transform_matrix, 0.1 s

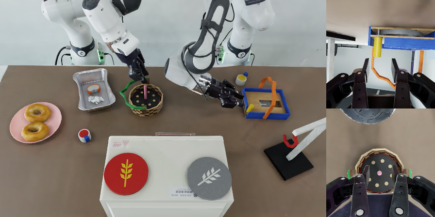R 371 -76 162, 4 43 -90, 100 -9 0, 40. L 420 317 78, 16 91 -39, -99 15 -6, 40. Camera 1059 -40 887, -59 4 -80, 2 100 3
right matrix: 0.081 0.996 0.043 0.371 0.896 -0.091 0.434 -0.076 0.436 0.003 -0.900 0.162; gripper: 0.040
left matrix: -0.006 -0.987 0.164 0.420 -0.391 0.153 0.908 0.317 -0.920 -0.059 -0.387 0.078; gripper: 0.040

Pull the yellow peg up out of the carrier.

right matrix: 0.083 0.996 0.044 0.369 0.900 -0.094 0.426 -0.080 0.429 0.004 -0.904 0.166
left matrix: -0.113 -0.954 0.279 0.422 -0.336 0.301 0.892 0.322 -0.935 0.007 -0.355 0.072
